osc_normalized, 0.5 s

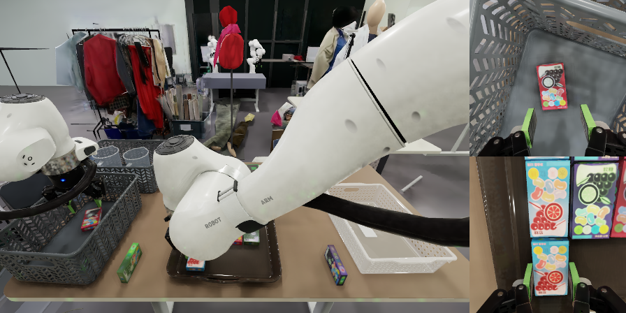R 332 100 26, 9 0 -100, -3 -100 0, 47. L 448 451 82, 15 7 -99, 38 -92 -1, 57. Camera -17 0 532, 86 0 -51, 1 -100 0

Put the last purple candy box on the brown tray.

[-0.008, -0.046, 0.107, -0.002, -0.004, -0.003, -0.37, 0.000, 0.000, 0.000, 0.000, 0.000, 0.000, -0.37]
